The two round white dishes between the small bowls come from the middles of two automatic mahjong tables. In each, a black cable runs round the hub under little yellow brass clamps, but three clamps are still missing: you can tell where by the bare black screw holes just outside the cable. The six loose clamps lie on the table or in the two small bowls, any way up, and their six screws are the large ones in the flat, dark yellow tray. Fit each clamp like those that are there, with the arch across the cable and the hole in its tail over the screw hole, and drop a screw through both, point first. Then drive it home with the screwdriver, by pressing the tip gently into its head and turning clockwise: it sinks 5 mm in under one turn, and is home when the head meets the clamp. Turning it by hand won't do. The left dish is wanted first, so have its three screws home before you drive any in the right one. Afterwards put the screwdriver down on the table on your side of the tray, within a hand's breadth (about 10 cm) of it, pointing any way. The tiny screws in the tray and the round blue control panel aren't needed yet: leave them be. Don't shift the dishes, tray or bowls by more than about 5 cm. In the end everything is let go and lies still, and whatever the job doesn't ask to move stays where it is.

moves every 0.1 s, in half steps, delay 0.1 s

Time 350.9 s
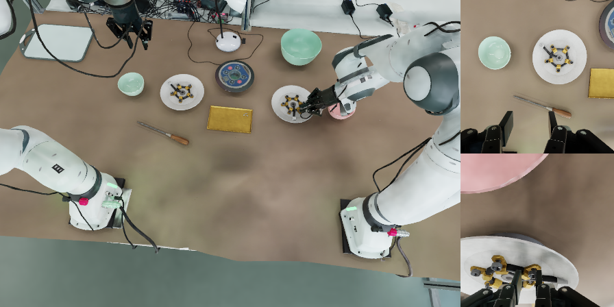C567 R584750413438578508495506400022e619604337 L424669420500600500600500493046e366590315

R506468485
R507478481
R509482478
R507484477494500498500
R506484479
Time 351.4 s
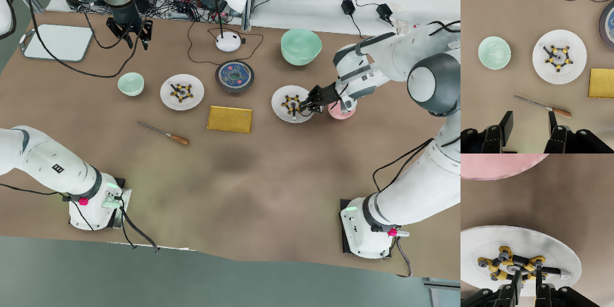C567 R583748414438578508495507400022e620603336 L424669420500600500600500493046e366590315

R503486482
R501490487
R498496493
hold
R498504499
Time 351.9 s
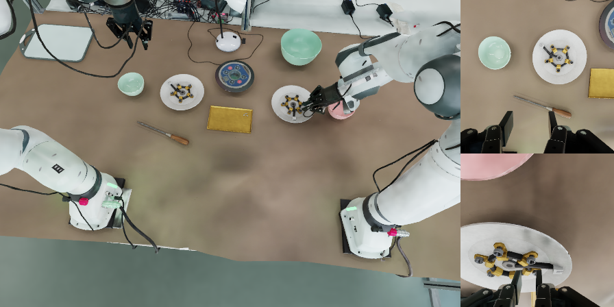C567 R584745411439579508494505400022e621601333 L424669420500600500600500493046e366590315

R497506501
R499504504
R499504504
R499504504
R500504504
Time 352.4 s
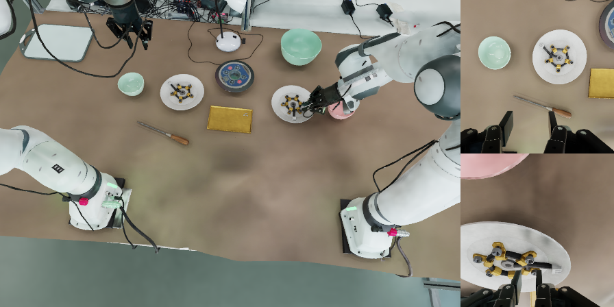C567 R584745411439579508494505400022e621600332 L424669420500600500600500493046e366590315

R500504504
R500504504
R499504504
R490476505 L501504496500512500500
R481448505 L503506493500522500500
R471422508501500503500 L504508489500530500500
R467398509502500505506 L506512485500534500500
R466386506504500506506 L507516481500536500500
R467384502502500507506 L505520481501536498500
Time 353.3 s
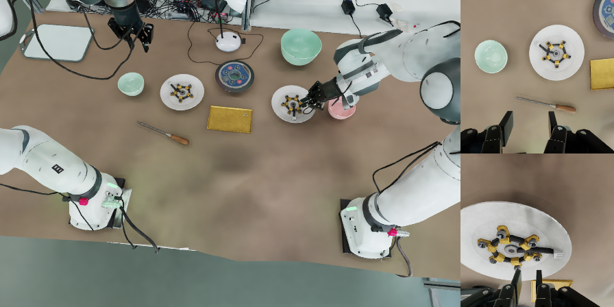C567 R581737412439579506495504400025e622598328 L425671418499600499598500479046e366590315

R467386496502500507500 L506524479503536499500
R469390492501498509500 L507528477503536497500
R469394490502498507500 L506528474503536497500
R470396489500498506505 L505532470503536497500
R469394490500498506505 L504534467503538497500
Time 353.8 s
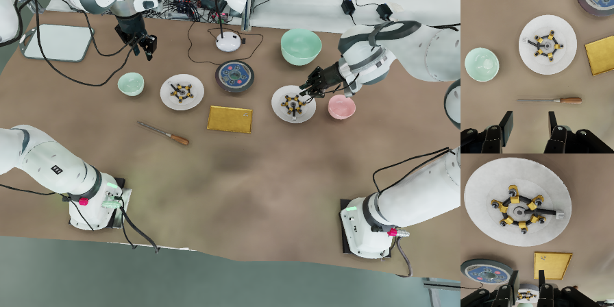C567 R575719414437578507495505400028e627594317 L427676415499600498591500458046e366590315

R467396492500498506505 L502534467504536495500
R465394495502498507500 L501538464504536495500
R464392499502498507500 L502540462504536495500
R464394499502498507500 L504542461506536496500
R464394499500498506506 L504544461506538496500
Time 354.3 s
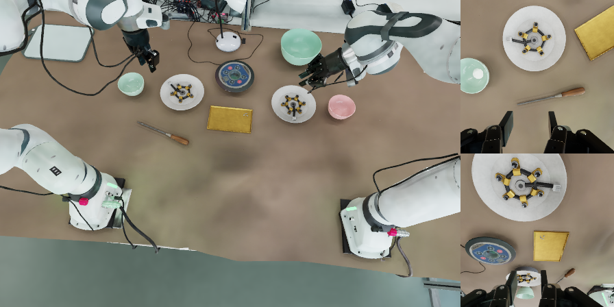C567 R570702414436576506495504400033e630591308 L429685410499600497579499438046e365590315

R464394499500498506506 L505548459506538496500
R464396499500498506505 L504548461504536495500
R466394500 L502550460503536497500
R466394500 L504552461503536497500
R467396498 L504552461506536496500
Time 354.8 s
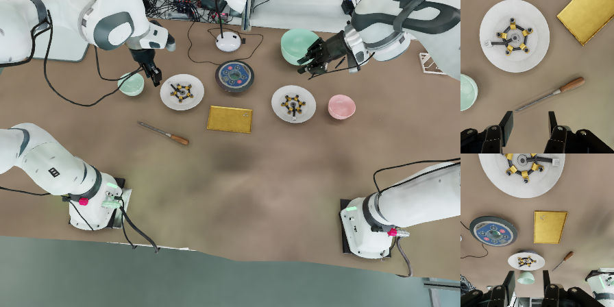C567 R564684415434575506495504400038e633590302 L432695404499600497563499422046e364590314

R467394498500498504505 L506556462506538496500
R465394497500498506505 L505558464504538495500
R467396498500496506505 L505558464503536497500
R468398501 L505560465503536497500
R468396501 L508562469503536497500
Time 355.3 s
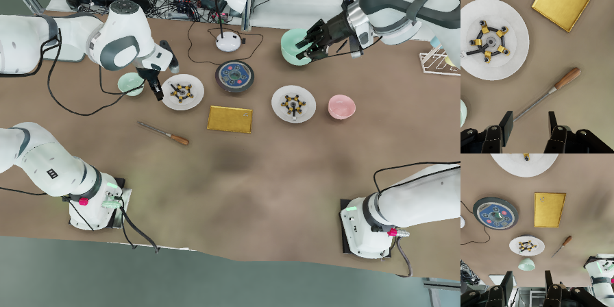C567 R558667415432573506495503400043e634590298 L434707397500600498543498410046e364590315

R466398500501498503500 L510566469503536497500
R466396500500498504506 L509570471503536499500
R466396500500496504506 L510572474503538499500
R468398499500496504506 L509572476503536499500
R477428500530468501500 L512580475503540499500
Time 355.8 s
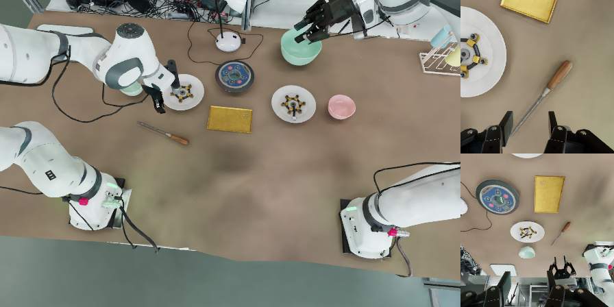C567 R553649416430571506495503400049e634590297 L436718391501600499522499402046e365590317

R484456498559440497500 L513588471501544498500
R491480496557440496500 L509572478500536500500
R493492495569428494500 L509576478500538500500
R495492496578418493500 L510576478501540498500
R495492496564432495500 L509560482501532498500
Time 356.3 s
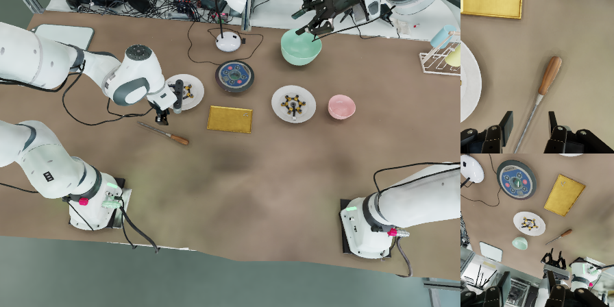C567 R551643416430571506526533409049e634590297 L438732386501600499497499400046e372590323

R496490499563432496500 L507560481501530498500
R496490499563434496500 L508556484501530498500
R496490499562434496500 L508552486501530498500
R496490499548448497500 L504544489499522497500
R494490498544454497500 L504538491499520497500
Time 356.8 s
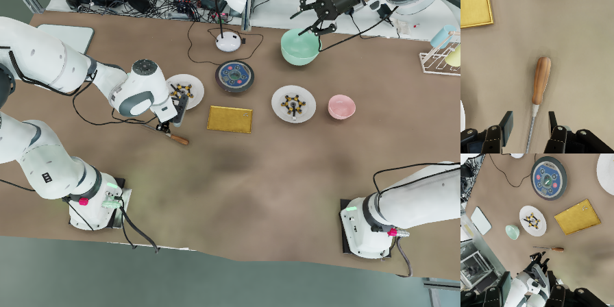C567 R551643416430571506558561446049e635590297 L440742382500600500476500403046e379591328

R494488498539456498500 L503532493499518497500
R494488500537460499500 L503528493499516497500
R496488500535464498500 L503526493499514497500
R496488500532464499500 L502526494501514498500
R496488500532466499500 L502526494501514498500
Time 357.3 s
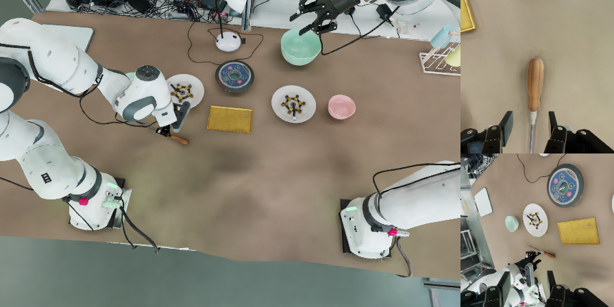C567 R551643416430571506568569475049e635590298 L440747381500600499465499406046e384592332

R496488500532466499500 L502526494501512498500
R496488500523474500500 L502520494501508498500
R496488500546450498500 L501514496
R496488500572426496500 L501508496
R494490500592404494500 L501506498
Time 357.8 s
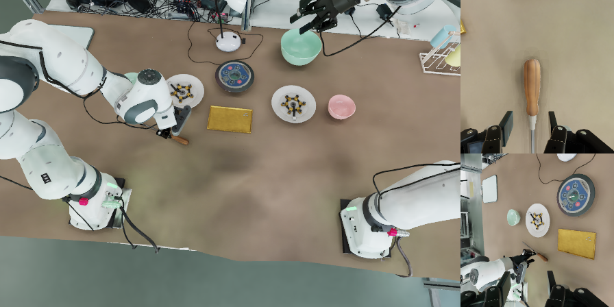C567 R551643416430571506571570504049e635590298 L440750381500600499460499408046e387593334

R494490500601396494500 L501504498
R494488500604394492500 L501504498
R494488500605394493500 L499504497
R493488502605392493500 L499504497
R495486502607392494500 L499504497
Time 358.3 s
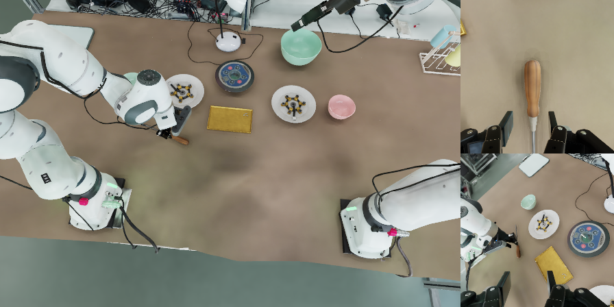C567 R551644415430571505544538581049e636590298 L441750381501600500459500409046e387593334

R495486502577424495500
R495486502546456498500
R495486502523478500500
R495486502515488501500
R495486502510492502500
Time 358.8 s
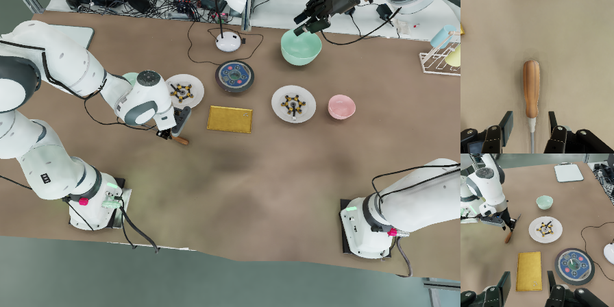C567 R551644415430571504511504599049e636590298 L441750380501600500460500409046e387593334

R495486502508494501500
R495488502506496500500
R497492501
hold
hold
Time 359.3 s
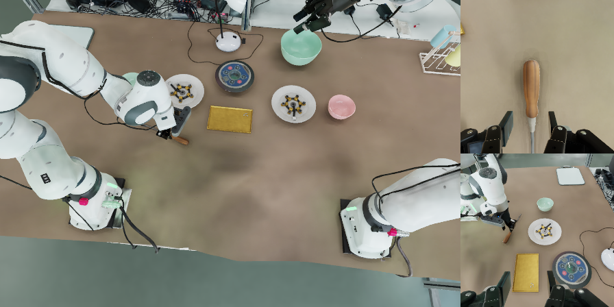C567 R550642416430571505508500600049e636590298 L441750380501600500460500409046e388593334

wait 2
L499512502
L497522501
L497530501
L496528499
L498528499
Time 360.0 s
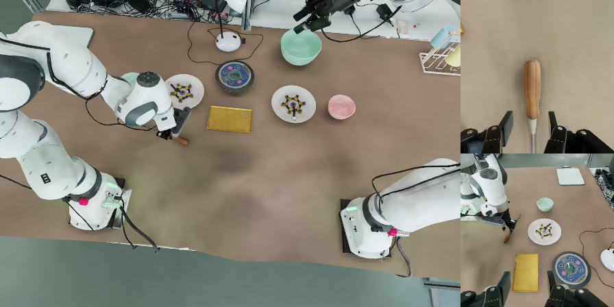C567 R550642416430571505507500600049e636590298 L440752381501600500460500408046e389594335

L501524498
L503522499
L503522499
L504522500
L505520498
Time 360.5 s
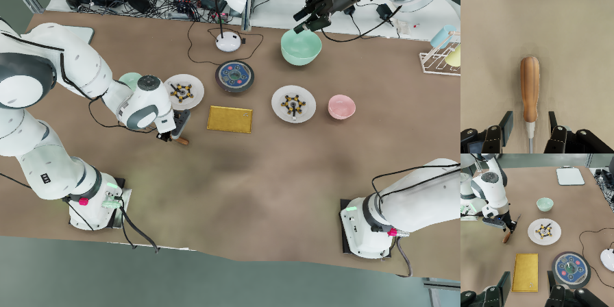C567 R550642416430571505507500600049e636590298 L439756381501600500460500408046e393595338

L507514498
L510510497
L510504497
L511502500
L511502500
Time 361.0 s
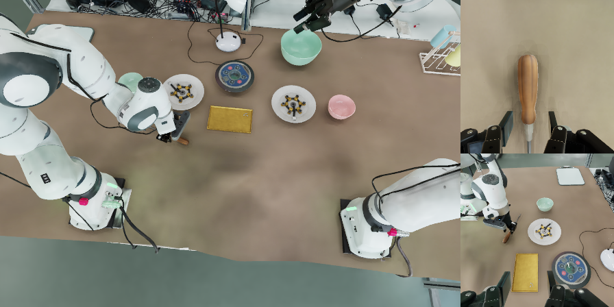C567 R550642416430571505507500600049e636590298 L439758380501600500460500408046e395596339

L511502500
L509502499
L504504501
hold
L497502503
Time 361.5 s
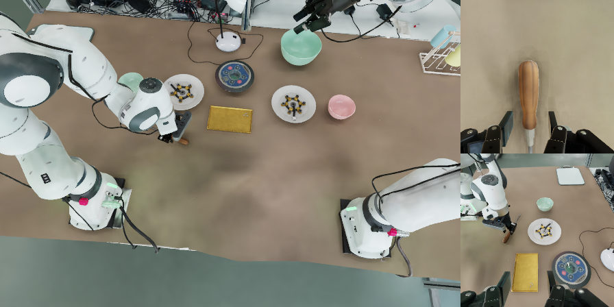C567 R550642416430571505507500600049e636590298 L440758380501600500459500409046e395596339

hold
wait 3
L499504497
L499510497
L498516499
L500520500
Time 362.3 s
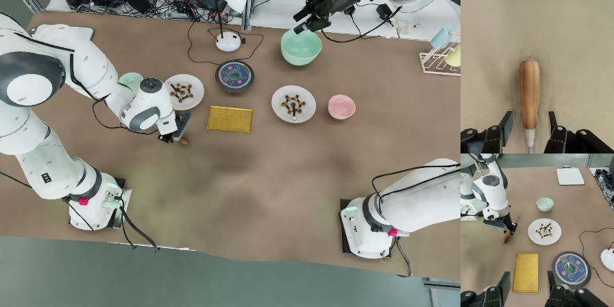C567 R550642416430571505507500600049e636590298 L440759380501600499460500409046e396597340

L501518503
L501512503
L500508504
L502504505
L503502503
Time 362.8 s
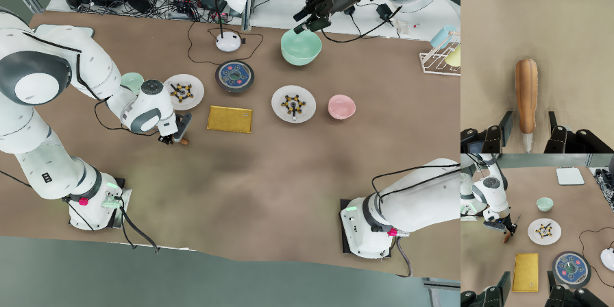C567 R550642416430571505508500600049e636590298 L440761380500600499460499408046e398598341

L501500503
hold
hold
hold
L498502499500500500460
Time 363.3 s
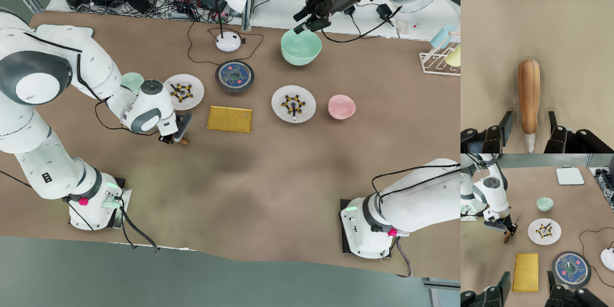C567 R550642416430571505508500600049e636590298 L440761380501600500460500409046e398598342

L498500499500500500460
L498500499500500500460
L500500500500500500471
L500500500500500500477
L500500500500500500477
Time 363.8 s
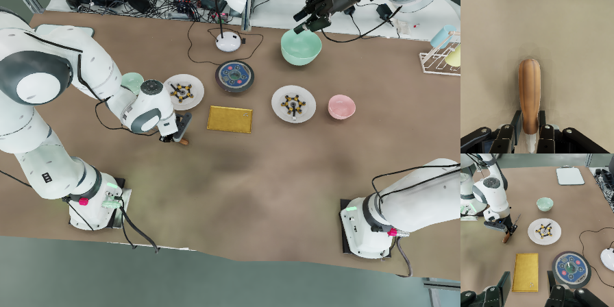C567 R550642416430571505508500600049e636590298 L440762381501600500460500409024e398598342

L500500500500500500477
L500500500
L501500498
L501500498
hold
L498500499
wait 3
R479520492 L498492499
R459540484 L498484499
R448552480 L498480499
R437560474 L498460499
R431562474 L498442499
R434556477498500506500 L498430499
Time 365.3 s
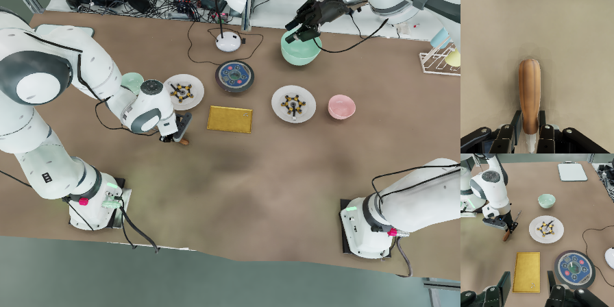C567 R544650412432573506507499600049e635590298 L440761381501600500460500409024e397598341

R429556477497500507500 L504422501500488496490
R429558479497500507500 L509420505499476491490
R431556484499500508500 L507428503497470490490
R428562486500500506500 L510430502495466490490
R426566487 L516432504494462487490
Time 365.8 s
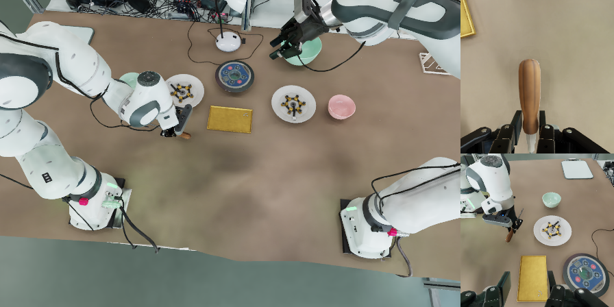C567 R533660406431572506508500600049e633590298 L443752383505600500467502406024e391594336

R430562488 L518434505494464489490
R428564487500496504500 L526430506494464487490
R426566487500496504500 L533426508492462486490
R431560489502498507500 L535426509492464488490
R448544495473528509500 L544418513489462485490
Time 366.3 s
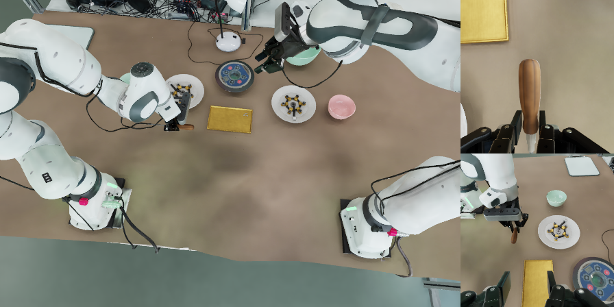C567 R522671401431573505509501600049e629590301 L447744386513599500488502401024e385592332

R467526502443558510500 L553412518487458484490
R482512508445556509500 L544424513488466487490
R487502512436564510500 L547422516488464487490
R487500512427574511500 L551420517486462486490
R488500510436566510500 L546428515488466487490
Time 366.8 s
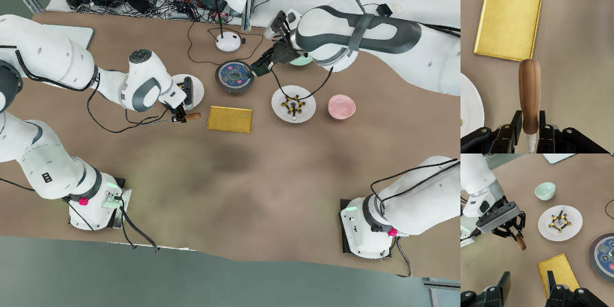C567 R518675400431572506539530587049e626591303 L456734390521598499509497400024e382591329

R488500510432568510500 L551422517486466486490
R488500510425574510500 L555418519484464485490
R488500510434566511500 L549422517485468488490
R488500510431568512500 L555418519484466485490
R486500510425574512500 L559416520482464485490
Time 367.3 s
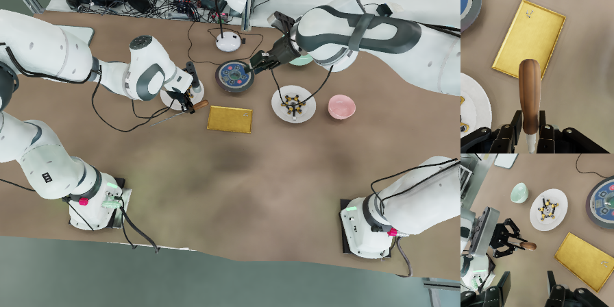C567 R518675400431573506568561541049e626591303 L465724395530596499529490405024e381591329

R486500508432566510500 L553422518483468487490
R486502508454544508500 L557420520482466487490
R486502508476522508500 L562418522480464486490
R486502508489510506500 L555428519482468487490
R486502508493504506500 L560428523479468488490
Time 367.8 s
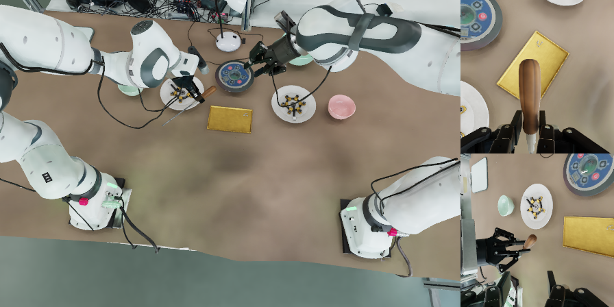C567 R518675401431572506572569498049e626591303 L475713400538592499546480414024e381591329

R486502508493502506500 L564428524477466487490
R486502508496502505500 L558438522479470488490
R488502508 L565438527477470487490
R491502507 L570438531475466488490
R491500507 L561450525478472490490
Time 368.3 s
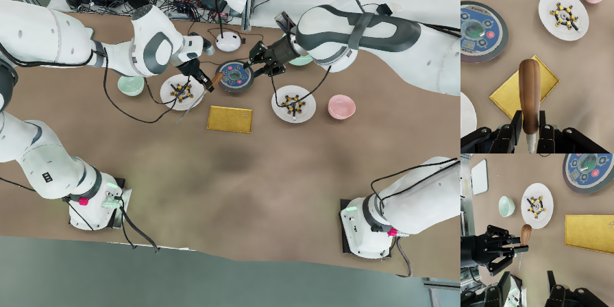C567 R518675401430571506571570494049e625591303 L484703405547588498559467426024e381591329

R493498508 L566446529476470489490
R496496505 L572444530473466487490
R497498503 L558454522476474491490
L561450525475472488490
L563448526471470487490
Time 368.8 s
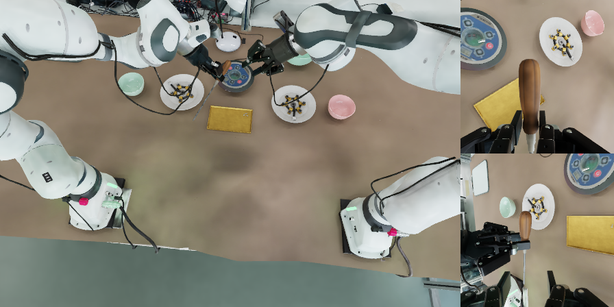C567 R516675402430571506571570494049e624591304 L494695410554584498569455443024e385592332

L552456520476476489490
R503500497 L552456520475476488490
R503500497 L551458517473474487490
R501500496 L547460516475476488490
L546462515474478490490
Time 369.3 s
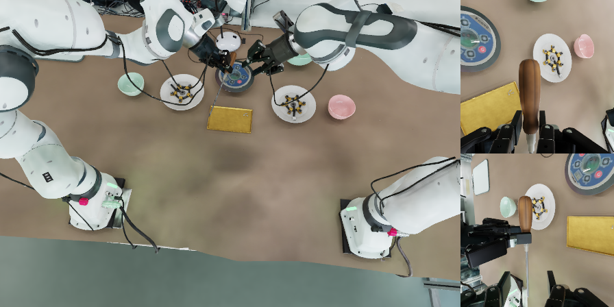C567 R516675402430571506571570495049e624591304 L501690414561580497573443462024e388593335

L543466512474478490490
L539468511476480491490
L535470509478484491490
L530472505483490494490
L528472504482488491490
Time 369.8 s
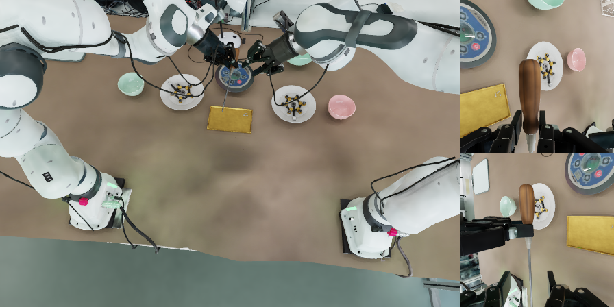C567 R516675402430571505571570495049e624591304 L506688417565576497574436478024e391594337

L531472503478484490490
L531472503476482489490
L528474504478484491490
L525476503483490494490
L521476502489494496490
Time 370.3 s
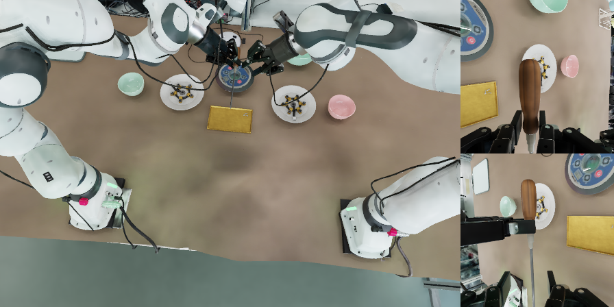C567 R516675402430571505571570495049e624591304 L508687418569572496572431491024e392595338

L520476499491498496490
L518476498493500497490
L518476498493500497490
L515480499494500498490
L509488499
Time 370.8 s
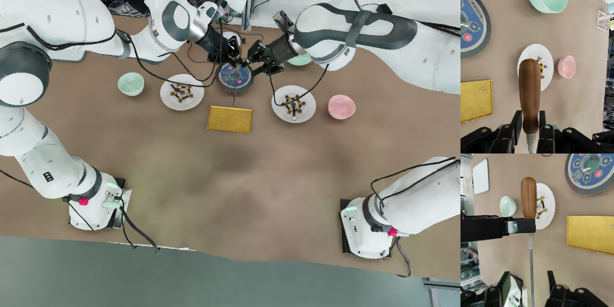C567 R516675402430571505571570495049e624591304 L510685418570571495571430494024e392595339

L503496499
hold
L498504499
hold
hold
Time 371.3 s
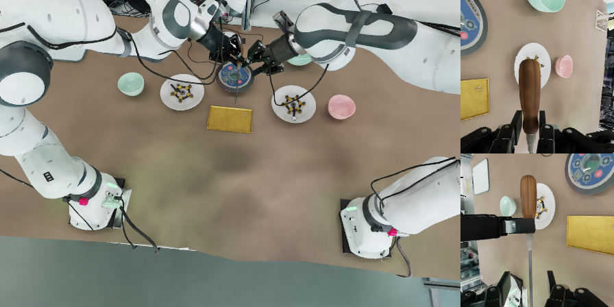C567 R516675402430571505571570495049e624591304 L511684418571571494571429496024e393595339

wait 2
R489512500
R477524500
R467534502
R465542508500500500500
R465544514
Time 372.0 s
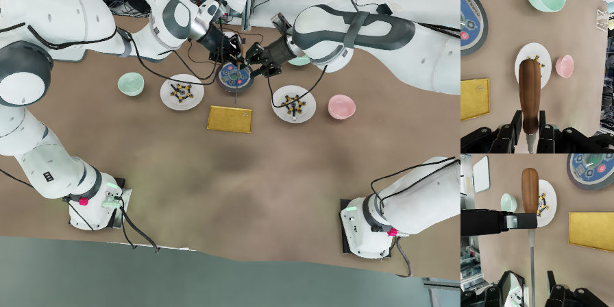C567 R514677400429570504570571494049e624591305 L511684418570571494571430495024e393595339

R473536520
R472528523
R472522523
R469518525
R469520525
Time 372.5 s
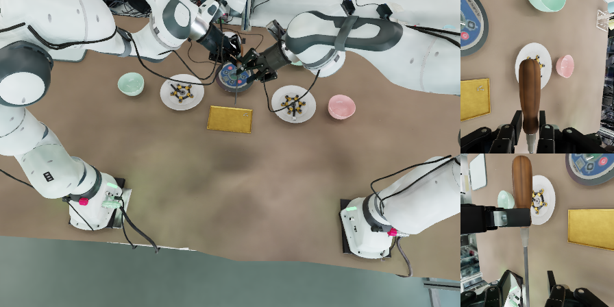C567 R512681399429570503570571494049e621592307 L511684418570571494571430495024e393595339

R468522526
R468522526
R473518526
R477514526
R480510524
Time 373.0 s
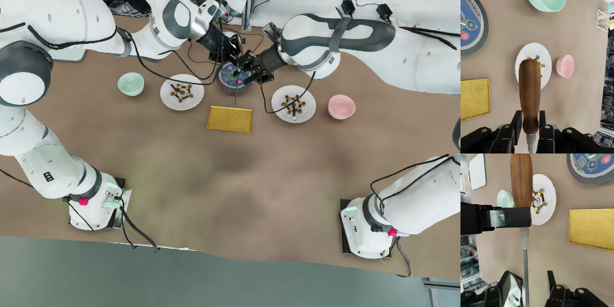C567 R510683399429570503570571494049e620592308 L511684418570571494571430495024e393595339

R482508525
R482508525
R483510521
R488510515
R495506509
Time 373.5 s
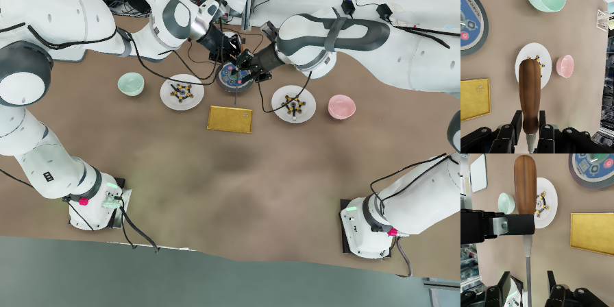C567 R508684401429571505570571494049e618593310 L511684418570571494571430495024e393595339

hold
R504496501
R505494498
R505494498
R506496496
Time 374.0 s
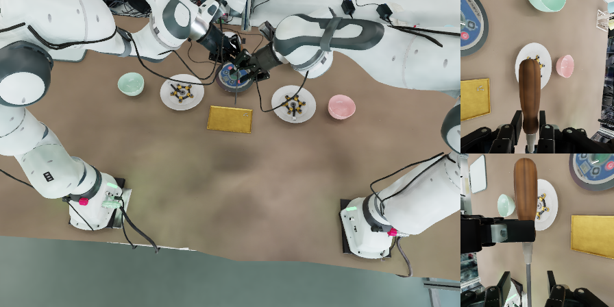C567 R507685403429571505570571495049e617594312 L511684418570571494571430495024e393595339

R504496495
R505496493
R503496493
R503496493
R505496493
R504496495
R504498495498502499460
R505500493498500499460
R505502493498500499460
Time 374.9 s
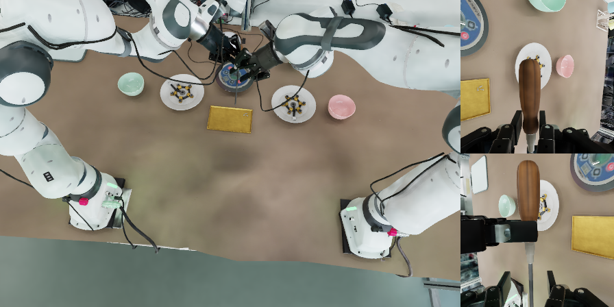C567 R507684403429570505570571495041e617593311 L511684418570571494571430495024e393595339

R505504493498500499468
R504504495498500499484
R501502496498500499492
R501500496498500499495
R501500498498500499495
